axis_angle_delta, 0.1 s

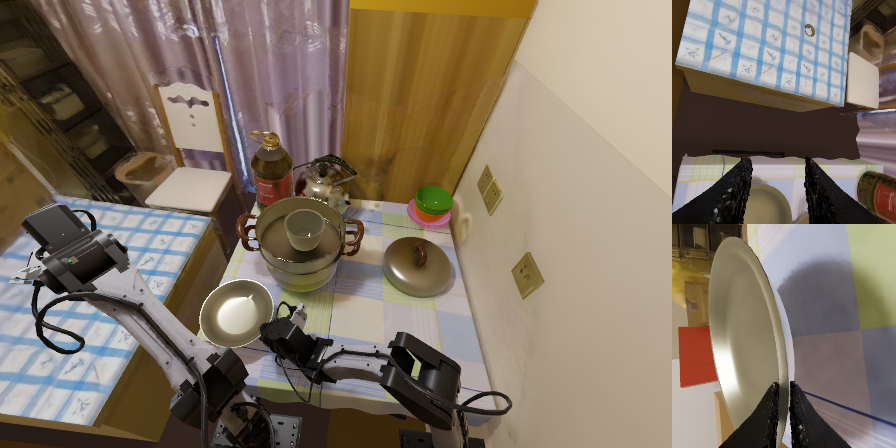R 221 259 90, 49 72 -50, -12 -51 -85, 10. L 176 535 372, 33 58 -75, 89 7 45, 37. Camera -99 53 870, 69 4 -72, 9 -100 3

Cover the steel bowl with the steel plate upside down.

right position: 0.8 0.8 8.3; rotation: 0.76 -0.64 -0.09 10.7; gripper: 0.0
left gripper: 3.8
